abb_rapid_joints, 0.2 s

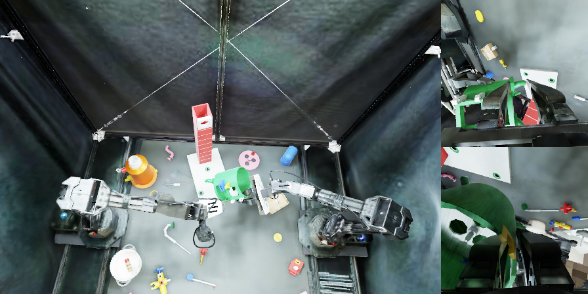R joints -29 -18 48 71 28 68, 88 -92 178, -7 80 -60, -90 -31 -32, 4. L joints 0 7 15 26 38 65, 62 -18 155, 26 -51 -82, -6 84 -54, 35. Camera -207 7 1226, 44 -2 -90, 4 -100 4
T_ROB_R: MoveAbsJ [-28.7,-17.8,48.1,70.7,27.7,68.3], vmax, fine, tool0;
T_ROB_R: g_MoveTo 3.5;
T_ROB_L: MoveAbsJ [-0.4,6.6,14.7,25.6,38.1,65.2], vmax, fine, tool0;
T_ROB_L: g_MoveTo 34.7;

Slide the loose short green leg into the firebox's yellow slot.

T_ROB_R: MoveAbsJ [-28.3,-17.8,48.3,70.9,27.8,67.6], vmax, fine, tool0;
T_ROB_R: g_MoveTo 0.0;
T_ROB_L: MoveAbsJ [1.1,6.2,15.4,25.2,37.3,66.0], vmax, fine, tool0;
T_ROB_L: g_MoveTo 0.0;
